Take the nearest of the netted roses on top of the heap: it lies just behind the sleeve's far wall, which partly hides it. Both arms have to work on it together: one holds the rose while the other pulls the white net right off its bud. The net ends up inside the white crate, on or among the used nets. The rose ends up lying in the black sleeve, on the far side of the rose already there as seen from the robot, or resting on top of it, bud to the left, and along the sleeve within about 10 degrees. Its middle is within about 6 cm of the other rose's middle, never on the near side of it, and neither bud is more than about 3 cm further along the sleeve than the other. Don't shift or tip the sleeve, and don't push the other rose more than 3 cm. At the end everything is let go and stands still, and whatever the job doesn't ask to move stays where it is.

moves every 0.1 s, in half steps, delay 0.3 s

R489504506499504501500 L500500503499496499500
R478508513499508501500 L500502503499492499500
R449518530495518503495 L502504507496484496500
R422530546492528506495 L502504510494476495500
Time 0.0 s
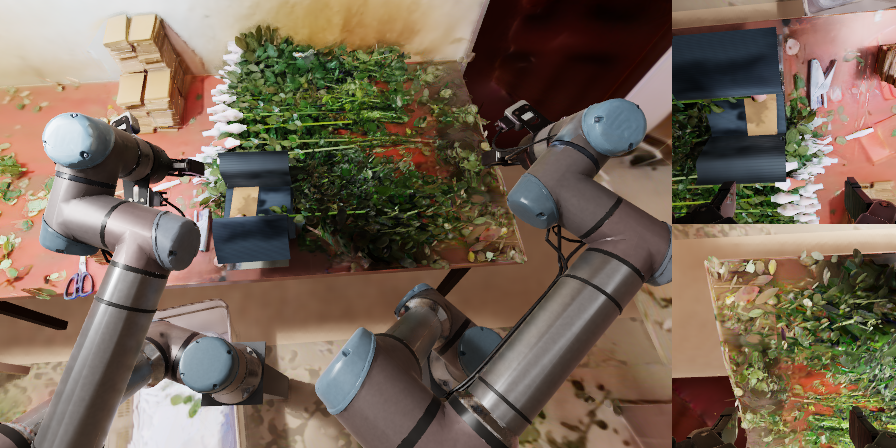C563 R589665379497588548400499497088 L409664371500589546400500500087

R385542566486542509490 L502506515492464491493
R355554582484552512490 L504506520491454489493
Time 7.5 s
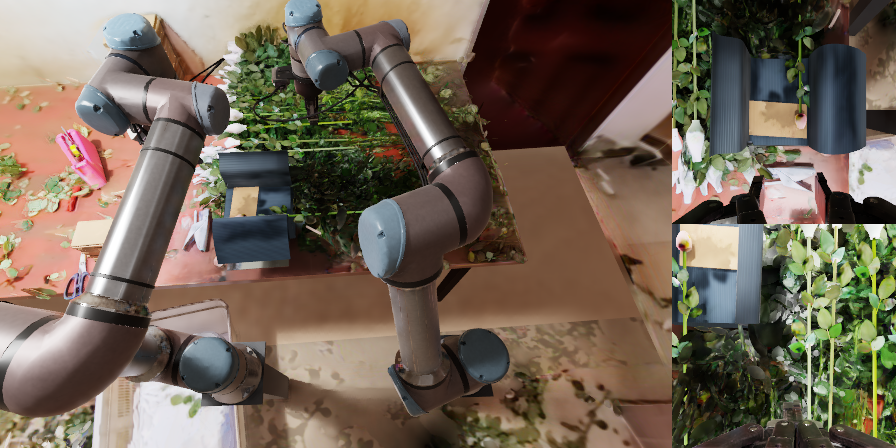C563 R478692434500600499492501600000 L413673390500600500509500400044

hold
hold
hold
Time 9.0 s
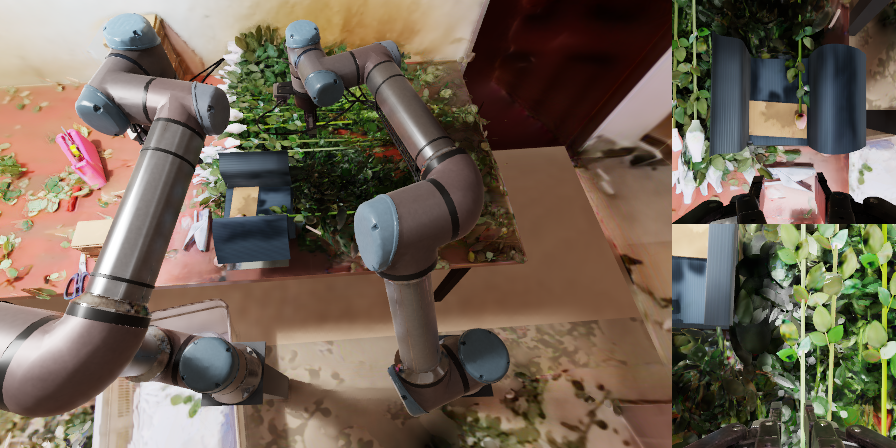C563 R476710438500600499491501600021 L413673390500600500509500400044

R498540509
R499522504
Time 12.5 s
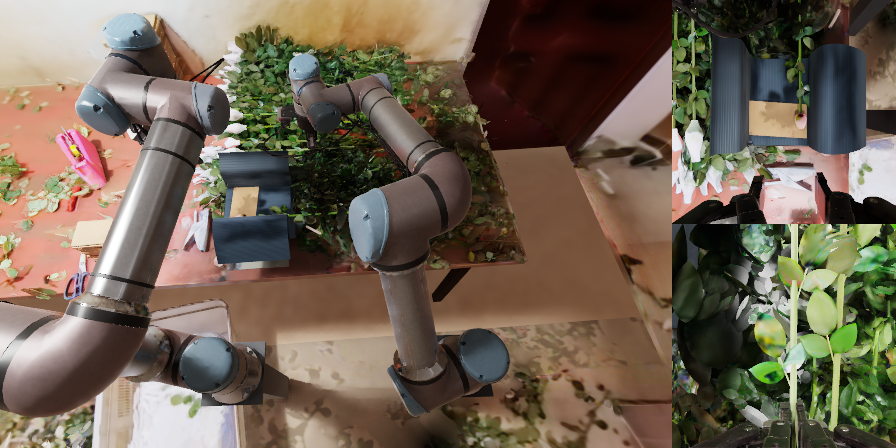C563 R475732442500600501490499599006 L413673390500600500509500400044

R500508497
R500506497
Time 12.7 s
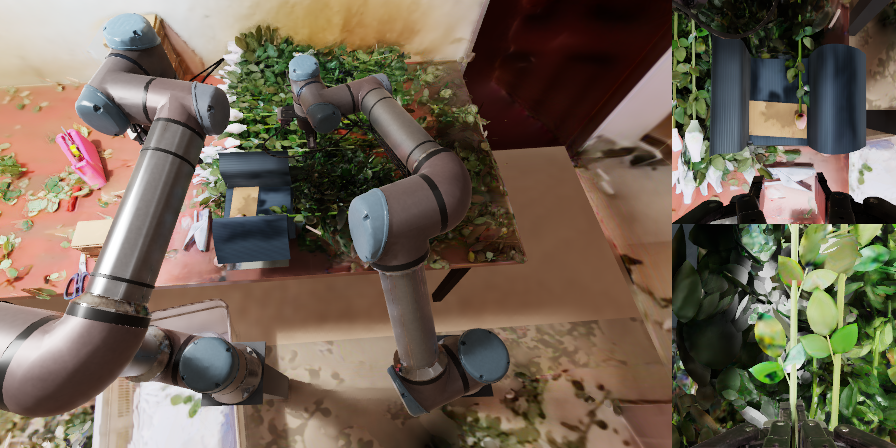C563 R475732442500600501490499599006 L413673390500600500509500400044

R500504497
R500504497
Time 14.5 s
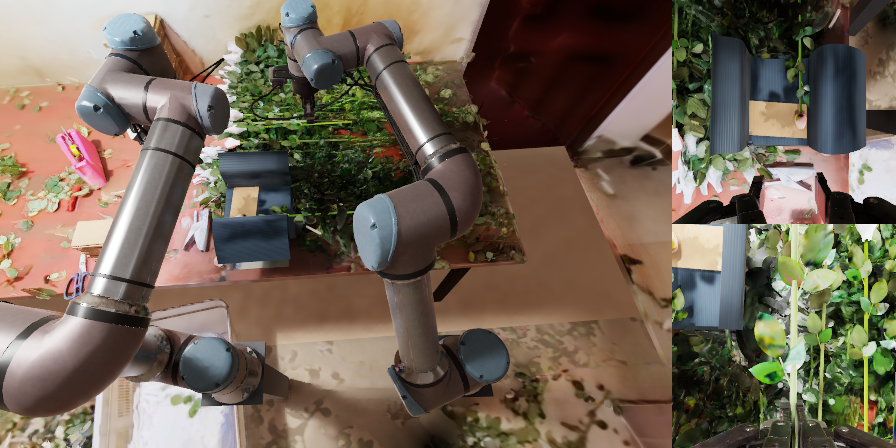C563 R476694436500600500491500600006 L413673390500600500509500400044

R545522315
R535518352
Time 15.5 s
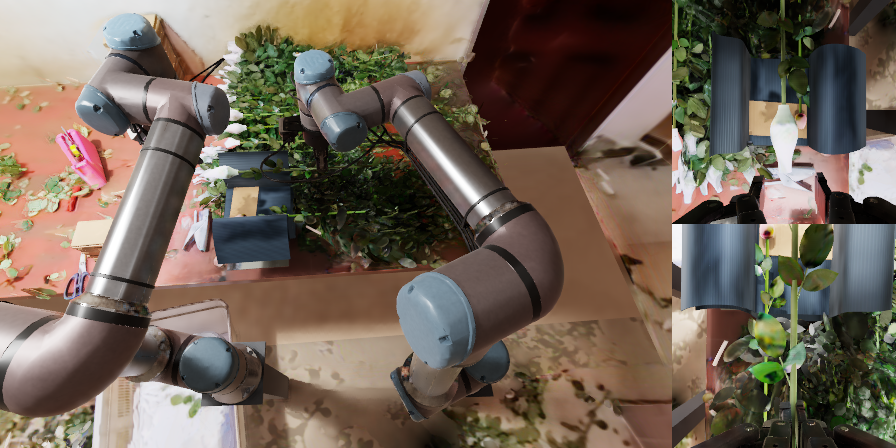C563 R486695396500600500491500600006 L413673390500600500509500400044

R500494500
hold
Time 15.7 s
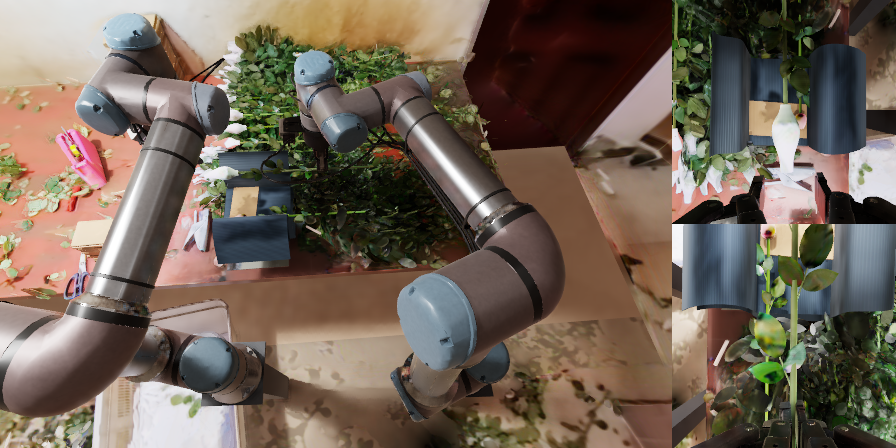C563 R486695396500600500491500600006 L413673390500600500509500400044

hold
hold
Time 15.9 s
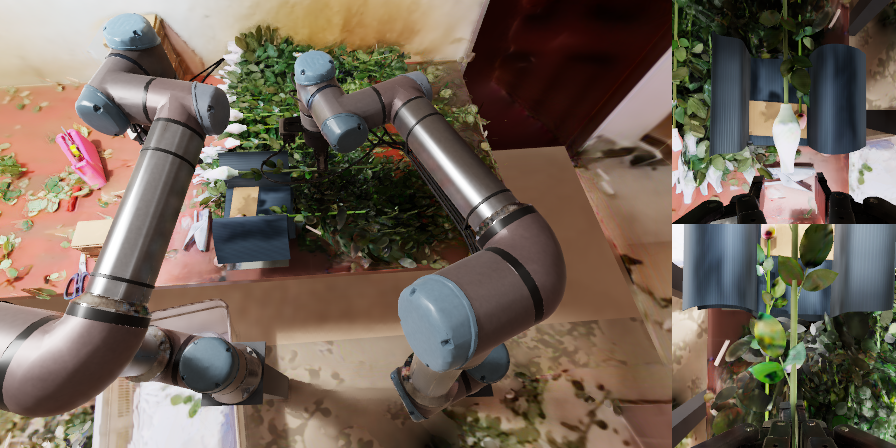C563 R486695396500600500491500600006 L413673390500600500509500400044

hold
L500512500
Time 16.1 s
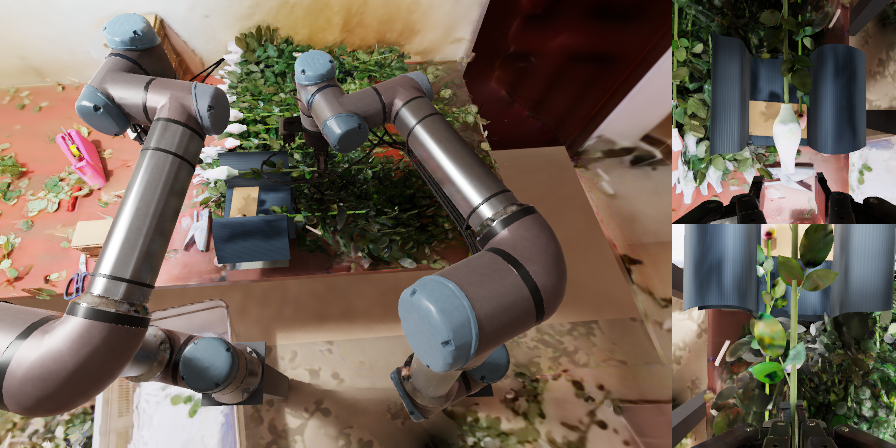C563 R486694396500600500491500600006 L413673390500600500509500400044

L500522500
L496554499500500500495
L494582498500500500495
L493600496500500500493
L493610496
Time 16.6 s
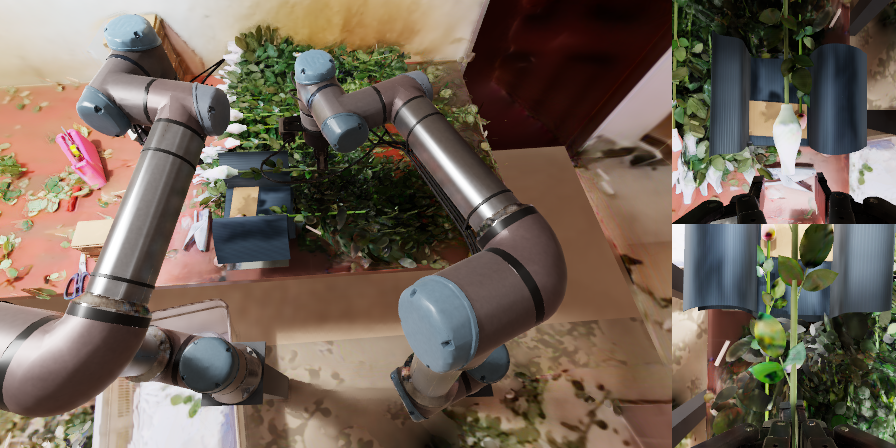C563 R486694396500600500491500600006 L413674390500600500509500400044

L496596496500500500495
L496578496
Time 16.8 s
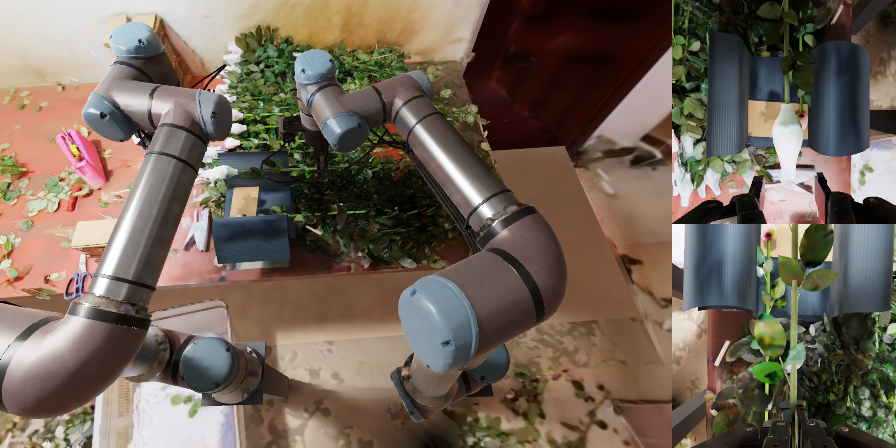C563 R486694396500600500491500600006 L413678390500600500509500400043

L497554497500500500461
L497536497500500500463
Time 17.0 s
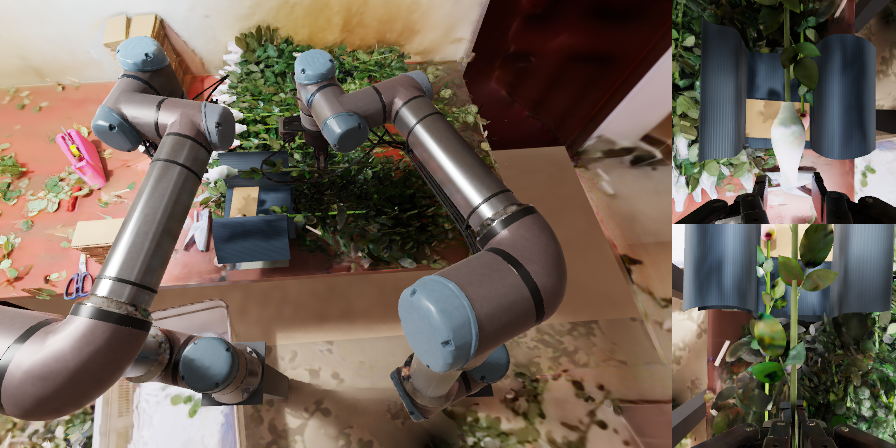C563 R486694396500600500491500600006 L413685390500600500509500400039

L499520499500500500463
L499510499500500500463
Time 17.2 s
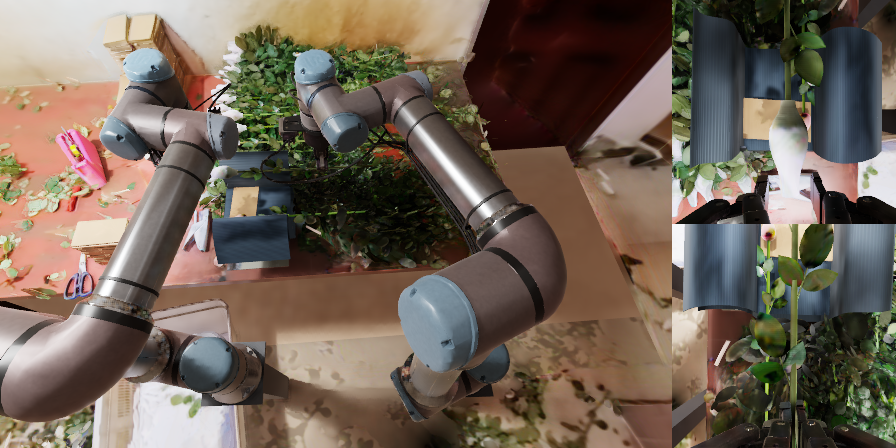C563 R486694396500600500491500600006 L412690390500600500509500400037

L499506499500500500471
L499504499500500500483
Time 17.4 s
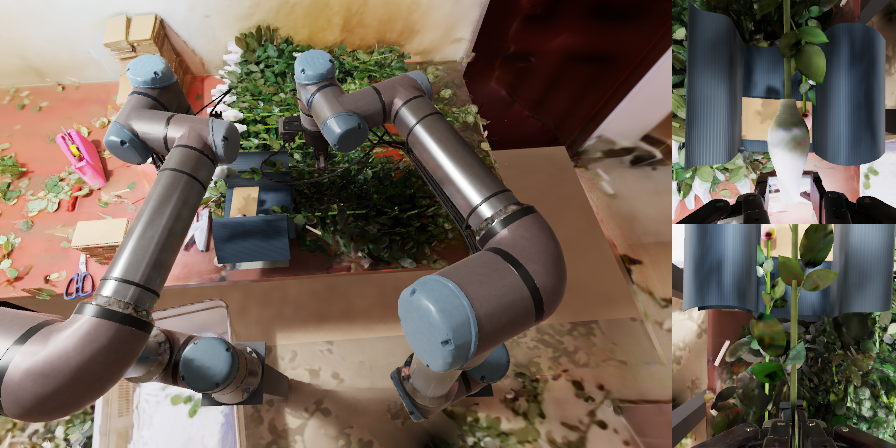C563 R486694396500600500491500600006 L412692389500600500509500400033

L499502499500500500482
L499502499500500500482
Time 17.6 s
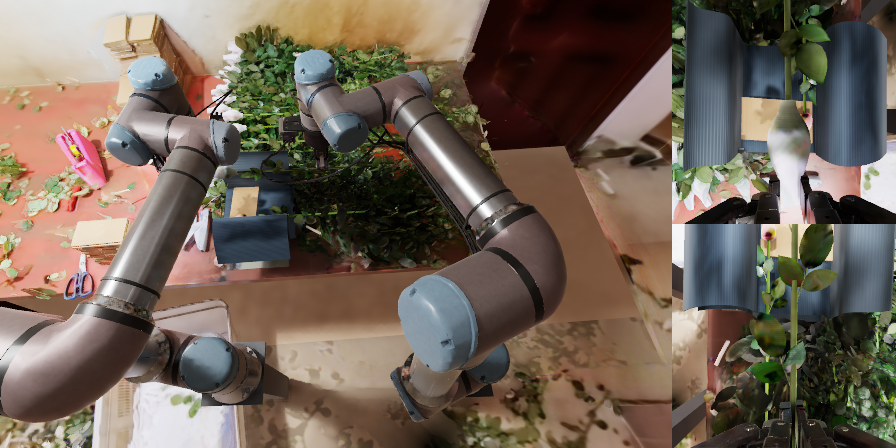C563 R486694396500600500491500600006 L412693389500600500509500400018

hold
hold
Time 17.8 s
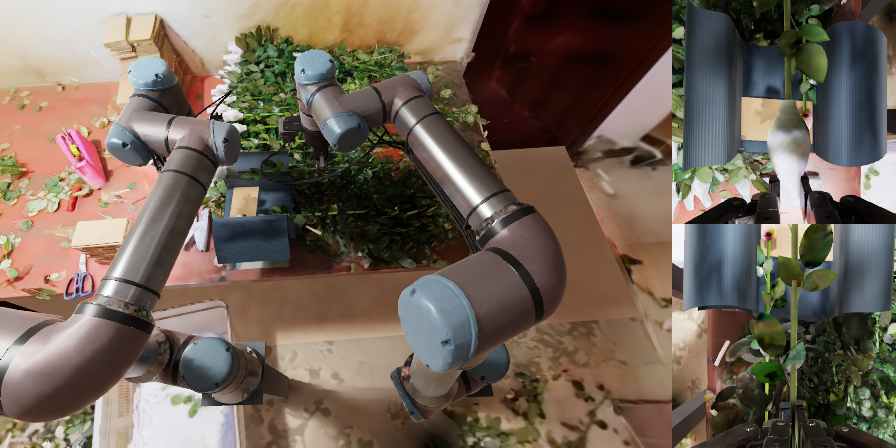C563 R486694396500600500491500600006 L412693389500600500509500400018

L493498499
L487498499
L467498498
L450498496
L430496494
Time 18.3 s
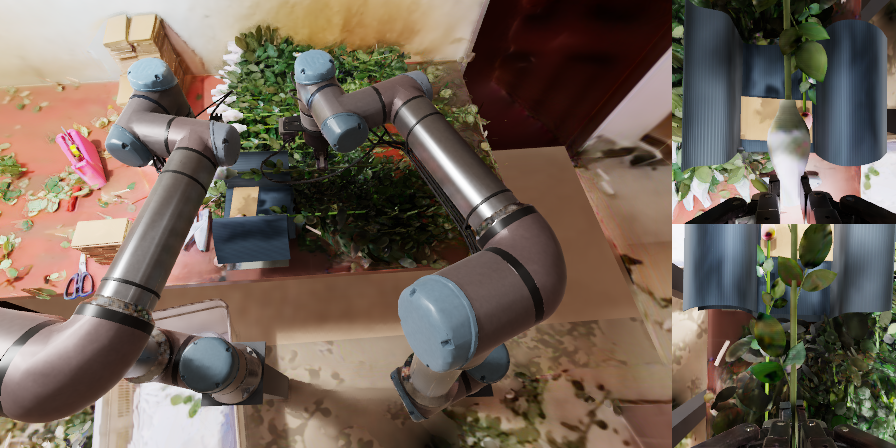C563 R486694396500600500491500600006 L412693389500600500509500400018

L415496494
L410496492
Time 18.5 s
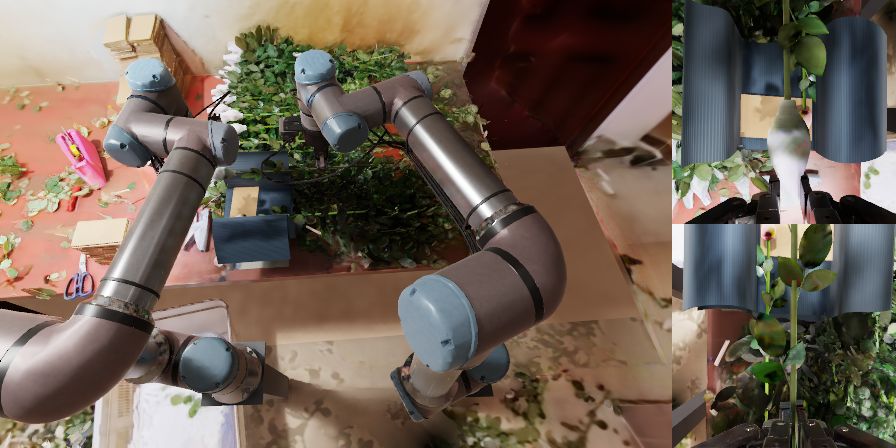C563 R486694396500600500491500600006 L410693389500600500509500400018

L410496492
L426496493
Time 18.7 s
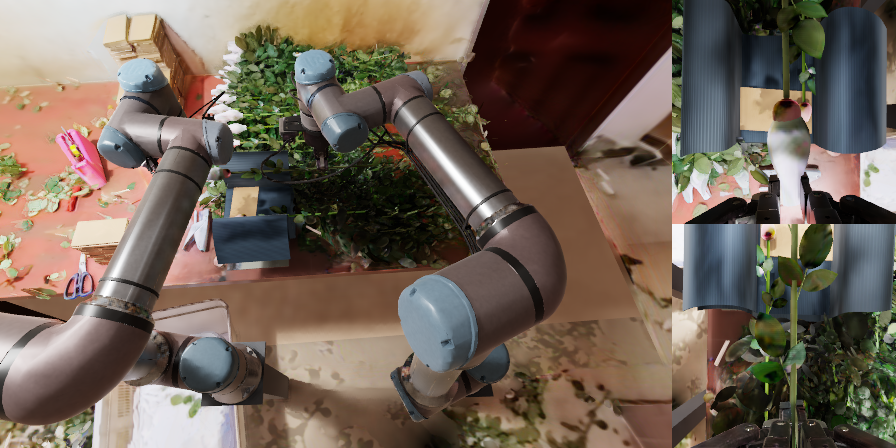C563 R486694396500600500491500600006 L406693389500600500509500400018

L440496495
L462498498
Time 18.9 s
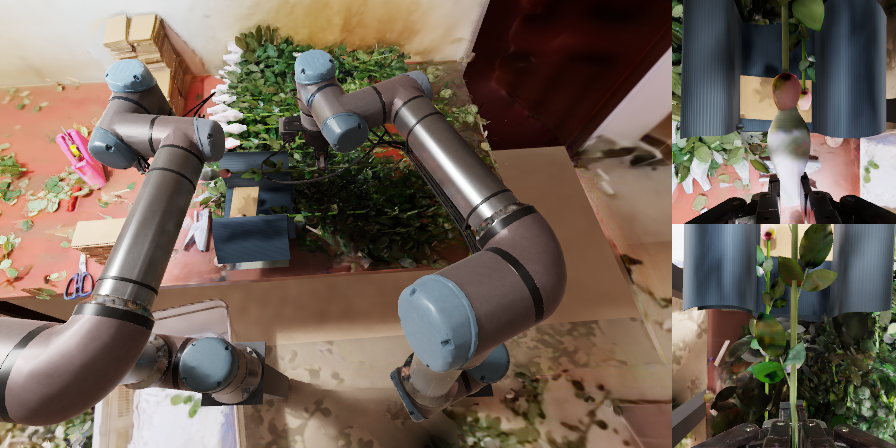C563 R486694396500600500491500600006 L401693388500600500509500400018

L476498500
L489498501
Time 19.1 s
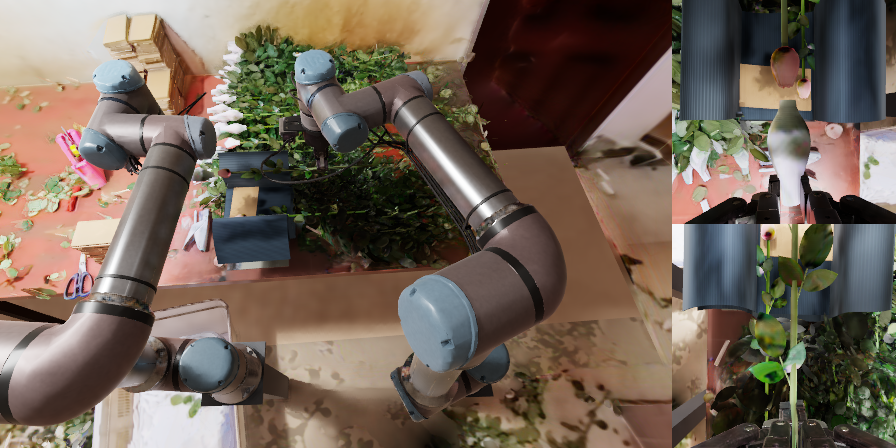C563 R486694396500600500491500600006 L396693387500600500509500400018

L493498502
hold
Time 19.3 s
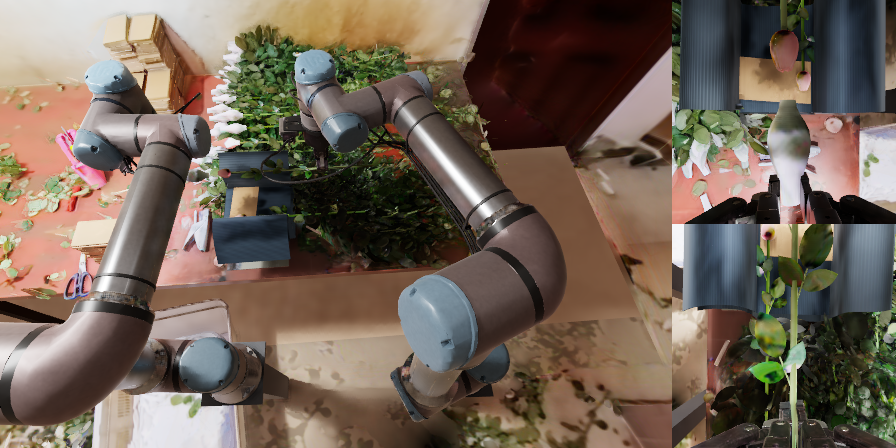C563 R486694396500600500491500600006 L393693387500600500509500400018

hold
hold
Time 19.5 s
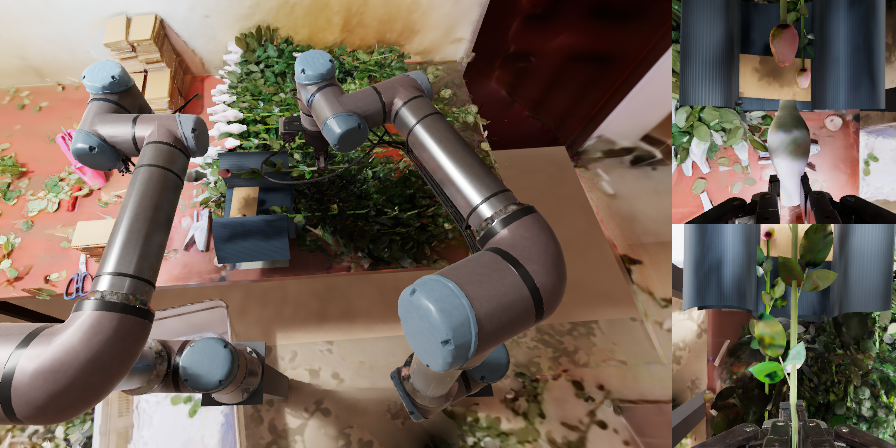C563 R486694396500600500491500600006 L392693387500600500509500400018

hold
hold
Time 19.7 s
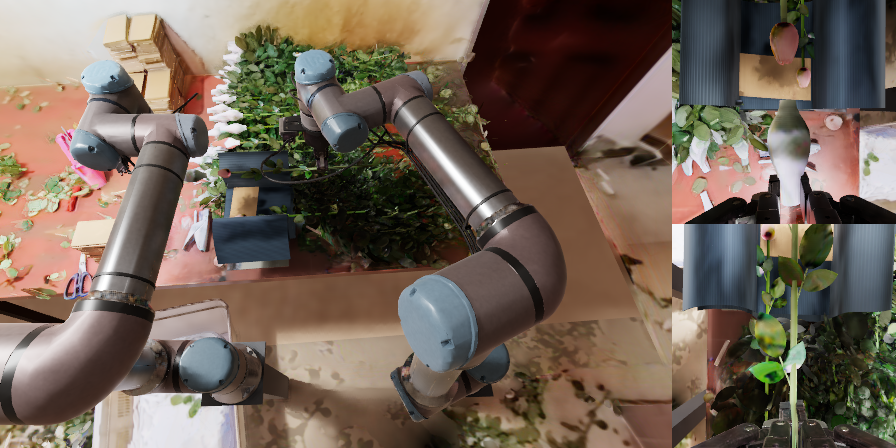C563 R486694396500600500491500600006 L392693387500600500509500400018

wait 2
R500514500 L497502489
R500526500 L492504476
R501562499 L478510443
R501592499 L465516413
R501622499500502500495 L446522371
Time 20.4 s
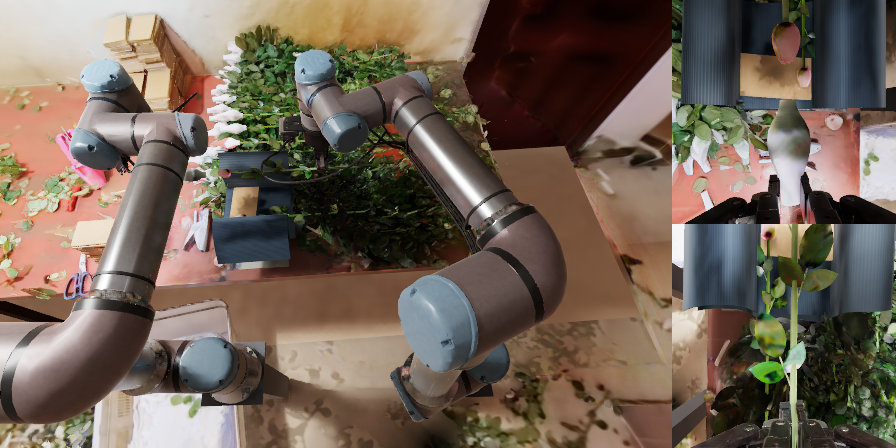C563 R486695396500600500491500600006 L392693387500600500509500400018

R501644499 L433526341
R503656500 L421532315
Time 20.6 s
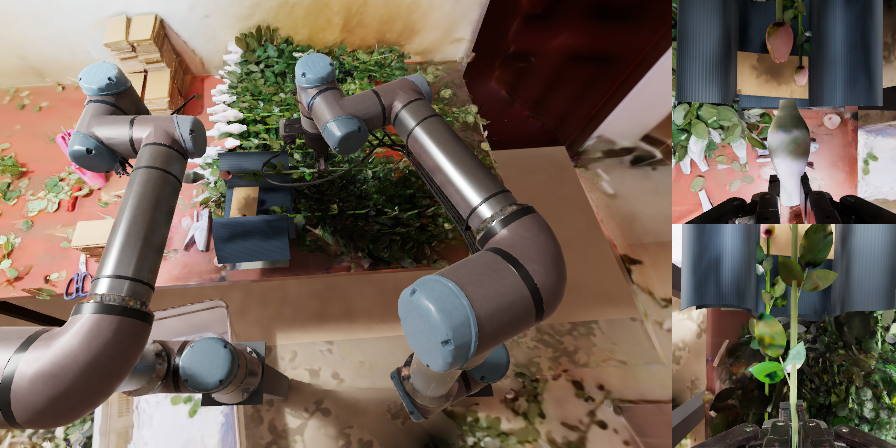C563 R486697396500600500491500600006 L391693385500600500509500400018

R504662498 L416534299
R504654498 L414536290
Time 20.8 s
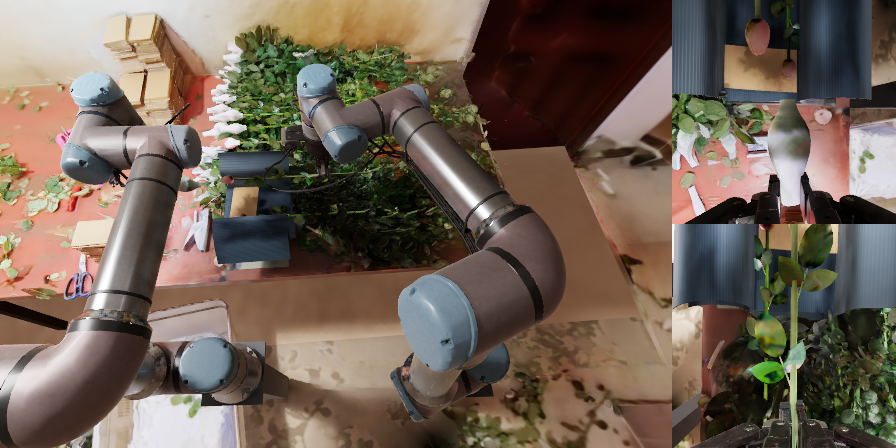C563 R486704395500600501491499600006 L388694378500600500509500400018

R504644498 L414538287
R504616498 L414538284
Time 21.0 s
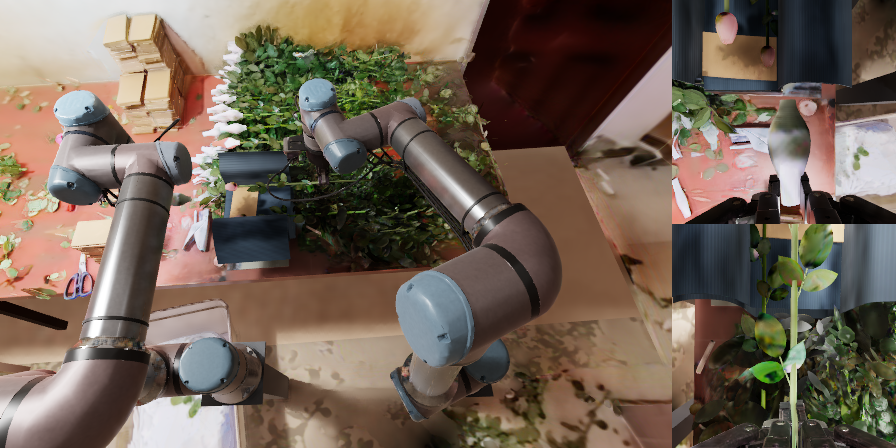C563 R486713395500600501491499600006 L383696368500600500509500400018

R503592500 L414540284
R503570500 L414544284
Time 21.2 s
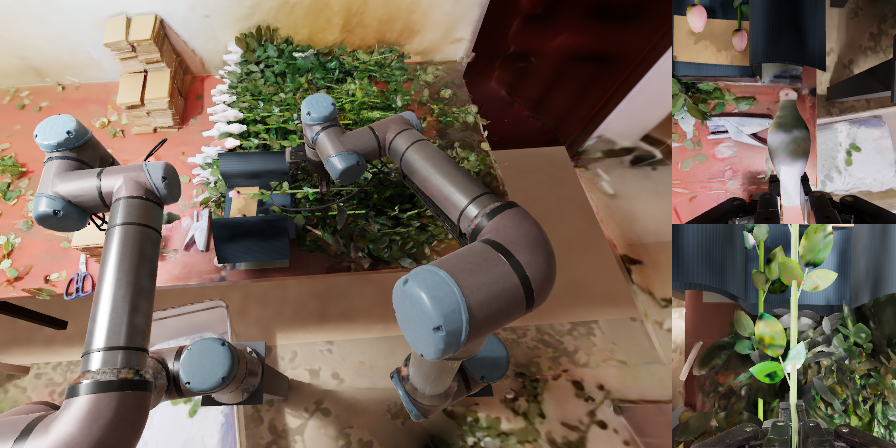C563 R486722395500600501491499600006 L378697355500600500509500400018

R501554501 L414546284
R501538501 L414556287
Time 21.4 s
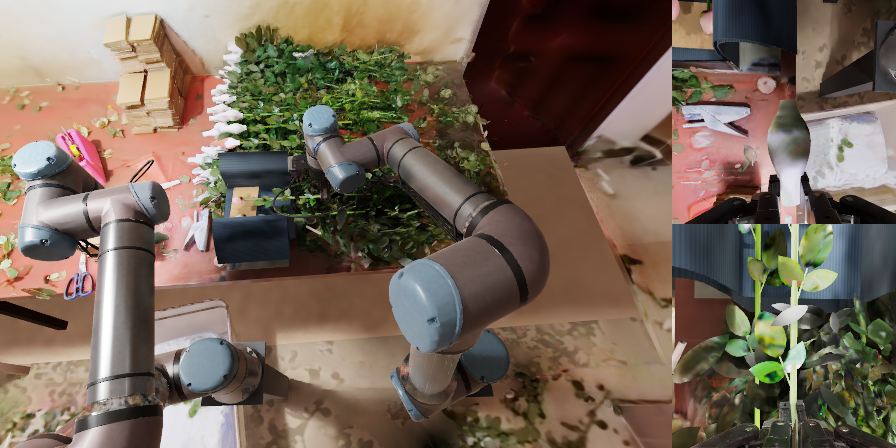C563 R486729395500600501492499600006 L372700342500600500509500400018

R501526501 L416562288
R501516501 L419576294
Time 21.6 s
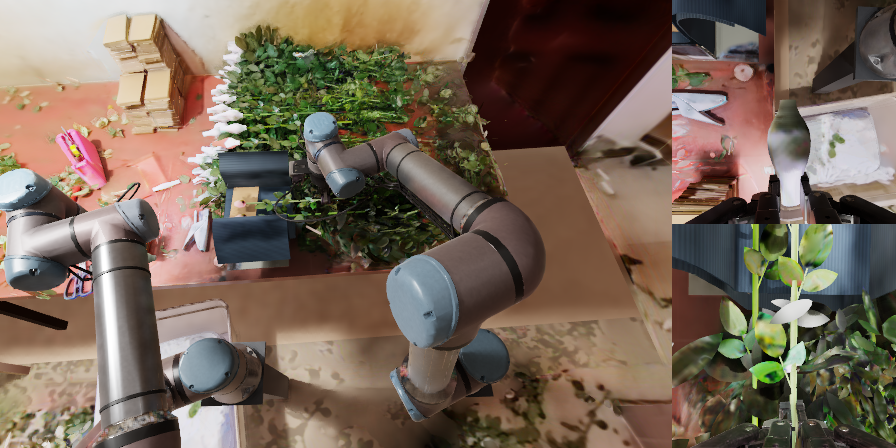C563 R486734395500600501492499600006 L367702330500600500509500400018

R501510501 L419586296
R501506501 L422600302
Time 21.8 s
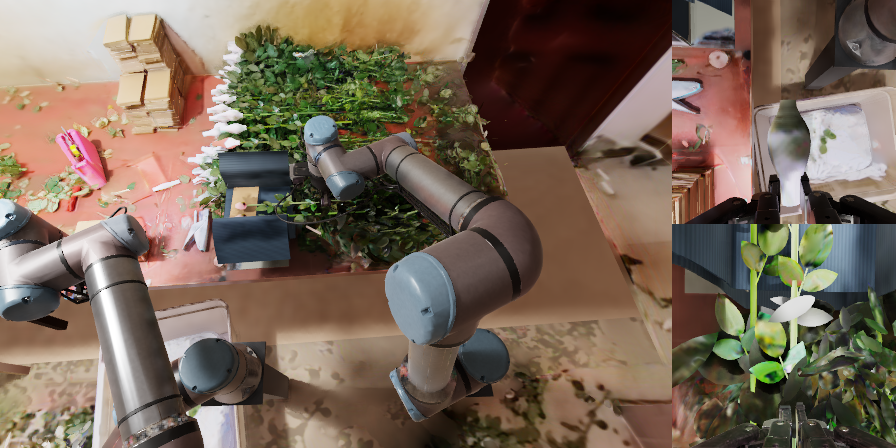C563 R486736395500600501492499600006 L362705317500600500509500400018

L425614307
L428630316
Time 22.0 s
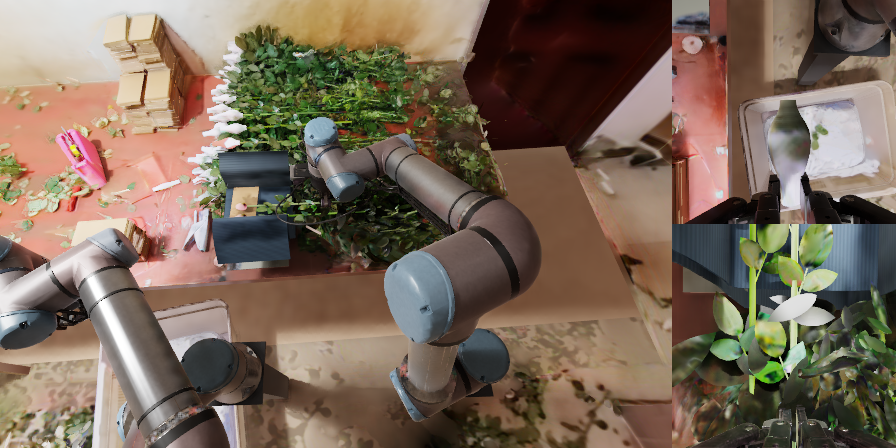C563 R486737395500600500492500600006 L356709305500600500509500400018

L433642323
L440658336
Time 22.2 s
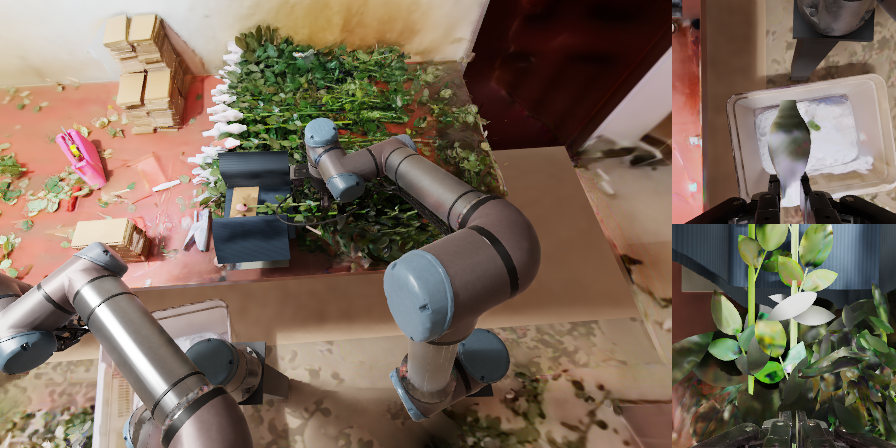C563 R486738395500600500492500600006 L351714293500600500509500400018

L443672347
L451686363
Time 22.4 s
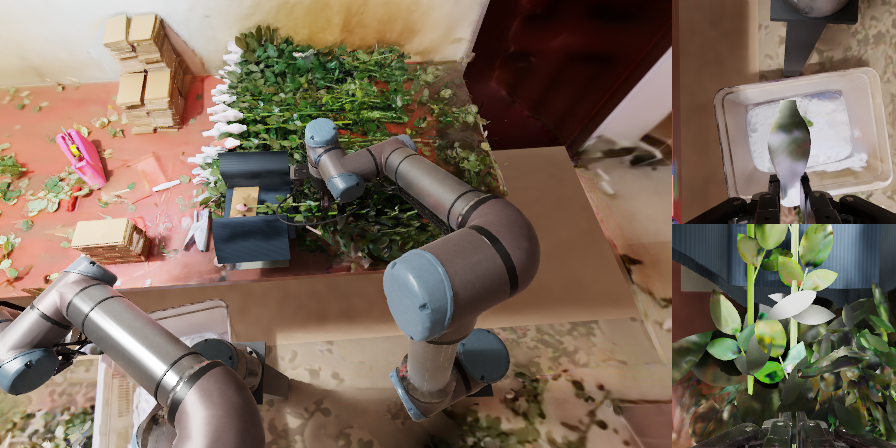C563 R486738395500600500492500600006 L346722282500600500509500400018

L456696375
L463706392
